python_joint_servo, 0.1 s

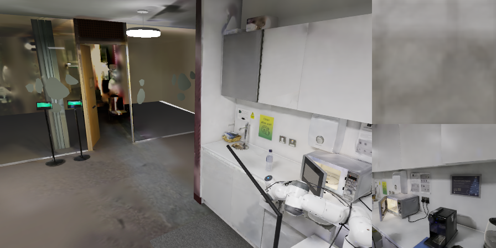R joints -55 -77 121 -90 38 141 66, 669 -256 -139, -1 -56 -83, 100 1 -2, 36. Camera -409 1308 1060, 84 -47 -27, -49 -87 0
arm.servo_j([-0.967, -1.342, 2.110, -1.575, 0.655, 2.467, 1.156])
arm.gripper.move(0.036)

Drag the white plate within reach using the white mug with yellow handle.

arm.servo_j([-0.990, -1.374, 2.119, -1.546, 0.665, 2.503, 1.166])
